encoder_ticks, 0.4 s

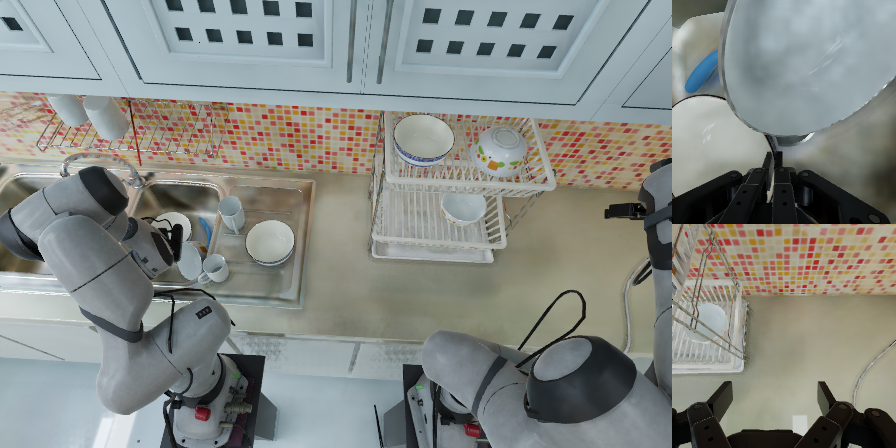R joints -16 -32 -34 -137 5 129 -51, 348 -655 394, 48 -1 -88, -1 -100 0, 88. L joints 46 50 -9 -131 1 198 125, 451 602 -124, 30 9 -95, -95 -5 -31, 6. Camera -156 -5 1109, 52 1 -85, 5 -100 2
1871,1684,1661,493,2099,3516,1473,88,2568,2617,1944,556,2061,4296,3473,6

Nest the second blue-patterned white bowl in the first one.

1871,1684,1661,493,2099,3516,1473,88,2562,2443,1923,446,2002,4233,3448,0
